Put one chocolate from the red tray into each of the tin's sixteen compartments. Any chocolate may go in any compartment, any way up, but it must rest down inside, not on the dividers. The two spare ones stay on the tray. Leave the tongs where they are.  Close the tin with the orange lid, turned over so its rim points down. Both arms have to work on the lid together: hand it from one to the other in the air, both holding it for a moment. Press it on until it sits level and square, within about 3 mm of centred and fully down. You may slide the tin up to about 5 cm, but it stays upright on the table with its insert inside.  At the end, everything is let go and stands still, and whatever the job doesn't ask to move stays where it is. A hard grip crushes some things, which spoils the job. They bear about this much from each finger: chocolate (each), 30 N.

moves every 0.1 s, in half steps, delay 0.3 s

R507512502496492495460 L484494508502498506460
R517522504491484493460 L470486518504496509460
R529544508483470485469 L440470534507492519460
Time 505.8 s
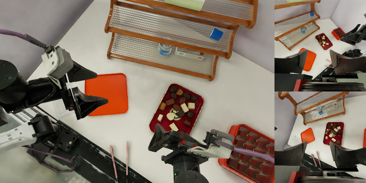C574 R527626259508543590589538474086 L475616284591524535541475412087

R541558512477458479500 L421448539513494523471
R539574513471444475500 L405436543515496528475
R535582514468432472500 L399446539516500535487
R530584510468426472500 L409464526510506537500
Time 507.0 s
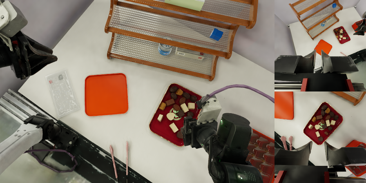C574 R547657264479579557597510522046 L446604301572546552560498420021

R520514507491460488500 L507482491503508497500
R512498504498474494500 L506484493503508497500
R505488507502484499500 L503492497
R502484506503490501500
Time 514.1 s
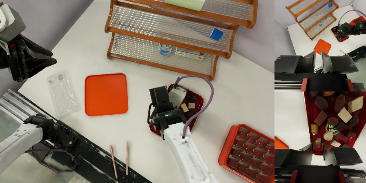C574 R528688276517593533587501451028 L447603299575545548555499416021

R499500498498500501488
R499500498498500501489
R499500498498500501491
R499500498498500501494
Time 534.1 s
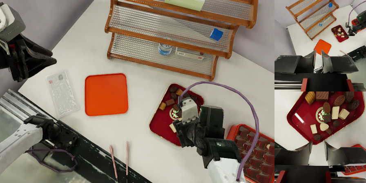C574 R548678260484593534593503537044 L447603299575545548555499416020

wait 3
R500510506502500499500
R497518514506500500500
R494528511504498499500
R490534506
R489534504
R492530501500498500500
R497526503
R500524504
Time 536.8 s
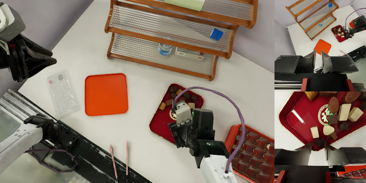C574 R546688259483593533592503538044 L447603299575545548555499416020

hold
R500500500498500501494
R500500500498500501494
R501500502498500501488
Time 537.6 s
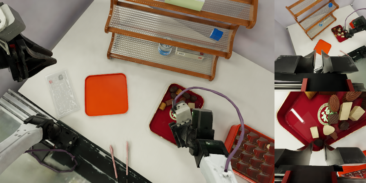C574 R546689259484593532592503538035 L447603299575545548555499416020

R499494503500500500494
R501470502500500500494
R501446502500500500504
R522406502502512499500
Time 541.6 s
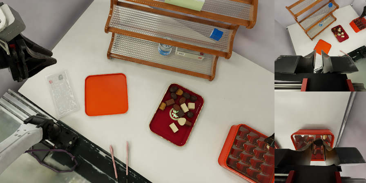C574 R628673251517593533586502449032 L447603299575545548555499416020

R494526502
R494524500
R491524499
R491520499
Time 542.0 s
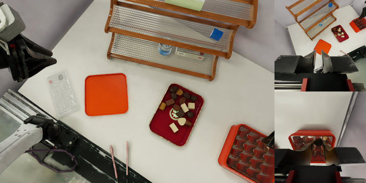C574 R628676251518593533586502449032 L447603299575545548555499416020

R492516501
R494512502
R494512502
R494512502
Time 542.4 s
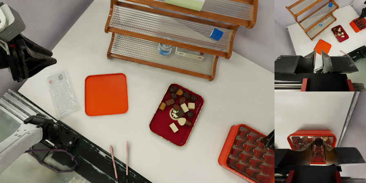C574 R628677250517593533586502449032 L447603299575545548555499416020

R494510500
R496508500
R497506499
hold
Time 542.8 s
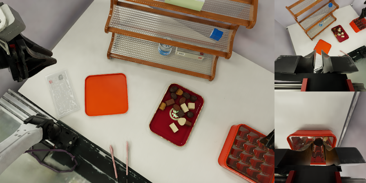C574 R628678250517593533586502449032 L447603299575545548555499416020

hold
hold
hold
R498498501498500501514
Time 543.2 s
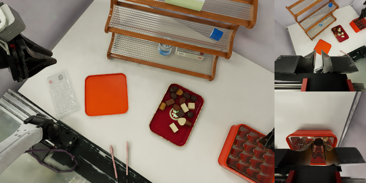C574 R627679250517593532586503449032 L447603299575545548555499416020

R498498501498500501506
R500486500
R500474500498500501495
R498448501
R498424505
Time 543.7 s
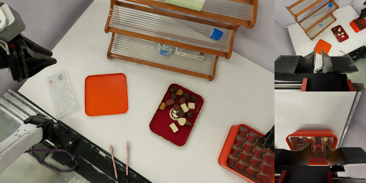C574 R627679250516593532586503449040 L447603299575545548555499416020

R473414515501482497500
R443414520501462497500
R405432526501440497500
R384440534503424497500
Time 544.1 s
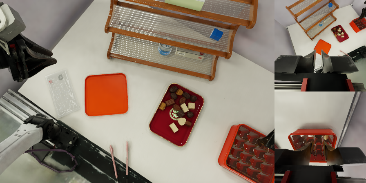C574 R627675250515594531586503448037 L447603299575545548555499416020

R375450537507416497500
R370468531504414500500
R372480528503414501500
R372482528504412500500
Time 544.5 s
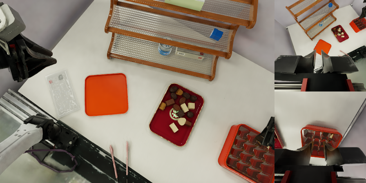C574 R616669254508594533595503469037 L447603299575545548555499416020

R371482526504412500500
R371480526507412502500
R375480525507414502500
R374484523505414502500
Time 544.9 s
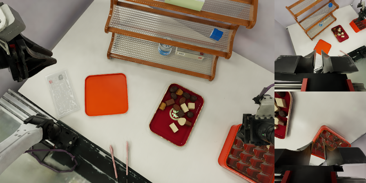C574 R598669260494594533600504508037 L447603299575545548555499416020

R373486521505414502500
R372488519506414504500
R374494519504414505500
R375502516502414506500
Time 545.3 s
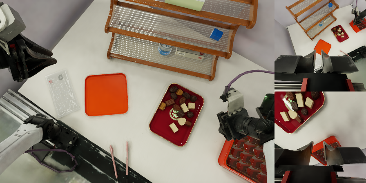C574 R581669266482594529589503546037 L447603299575545548555499416020

R394522513502426506500
R410542511500438506500
R443548507500458506500
R467552502502474506500
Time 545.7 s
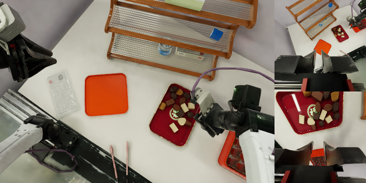C574 R563670270472594520565502576037 L447603299575545548555499416020

R481534501502484506500
R486516503504490505500
R485500506504492505500
R486498503504492505500
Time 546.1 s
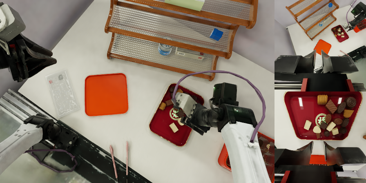C574 R556678271468594513549504587037 L447603299575545548555499416020

R484498498502492506500
R483498496500492506500
R485498495500494506500
R488496496500494504500
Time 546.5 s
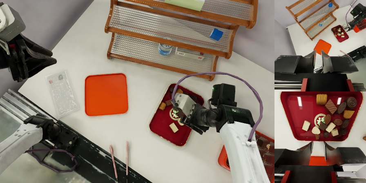C574 R556679272469594515548503587037 L447603299575545548555499416020

R492496495
R496498495
R499498496
hold
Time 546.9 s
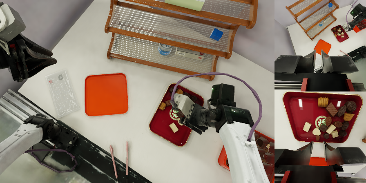C574 R554679272466593515546503589037 L447603299575545548555499416020

hold
hold
hold
hold
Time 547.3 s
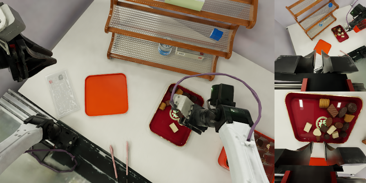C574 R554679272465593514545503589037 L447603299575545548555499416020

R501498502
R501498502
hold
R501498502
R504506509504502499494
R506514517507502497494
R505524513506502498490
R504532505504502499494
R502536499
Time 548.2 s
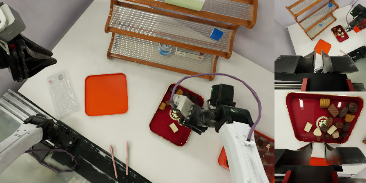C574 R554679271465593514545504589034 L447603299575545548555499416020

R504536499
R503532501
R503532501499502498500
R502532499
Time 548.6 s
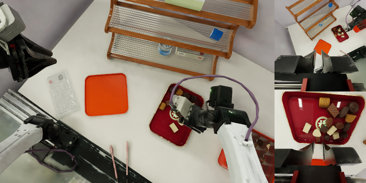C574 R554682272466593515545502589026 L447603299575545548555499416020

R503530497496502500500
R502528495
R502526495
R502522495
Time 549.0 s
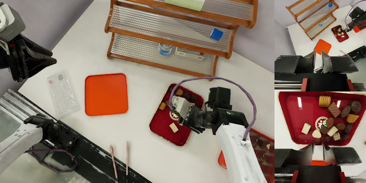C574 R554684271466593516545502589026 L447603299575545548555499416020

R503520497
R502518499
R502518499
R504516499
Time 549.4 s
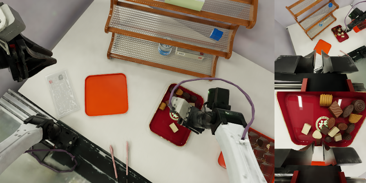C574 R554685271466593515545502589026 L447603299575545548555499416020

R501516497
R501510497
R502504499
hold
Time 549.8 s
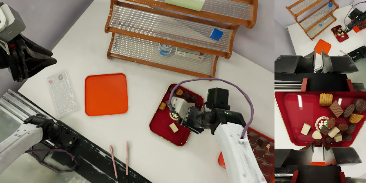C574 R554687271466593514545503589026 L447603299575545548555499416020

hold
hold
hold
R502500499497500499494
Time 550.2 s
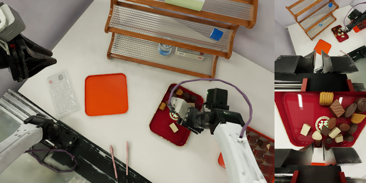C574 R554688271466593514545503589026 L447603299575545548555499416020

R502500499499500498494
R502498499500500500488
R500498500500500500488
R500498500500500500489
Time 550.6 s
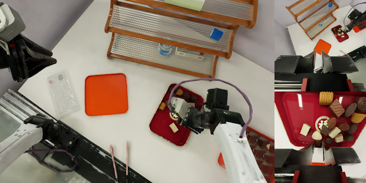C574 R554688271466593514546503589023 L447603299575545548555499416020

R500498500500500500492
R500498500500500500494
R500498500500500500494
R500474500500500500504
